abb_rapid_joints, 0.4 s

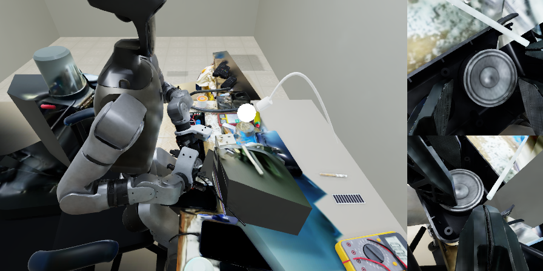R joints 30 -16 8 -38 -15 14 53, 137 -50 39, 43 73 -54, 87 -49 3, 0. L joints -18 37 -42 -40 -104 54 67, 137 1 31, 24 -45 -86, -48 -83 29, 56. Camera 126 -465 577, 6 73 -68, 100 -8 1
T_ROB_R: MoveAbsJ [30.2,-15.7,8.3,-37.8,-15.3,14.5,53.4], vmax, fine, tool0;
T_ROB_R: g_MoveTo 0.0;
T_ROB_L: MoveAbsJ [-18.1,36.5,-42.1,-40.1,-103.7,53.7,67.4], vmax, fine, tool0;
T_ROB_L: g_MoveTo 56.4;

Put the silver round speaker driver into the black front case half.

T_ROB_R: MoveAbsJ [30.7,-16.2,7.7,-42.7,-15.0,18.6,54.8], vmax, fine, tool0;
T_ROB_L: MoveAbsJ [-20.1,41.6,-37.9,-45.8,-103.9,57.7,58.8], vmax, fine, tool0;
T_ROB_L: g_MoveTo 57.1;
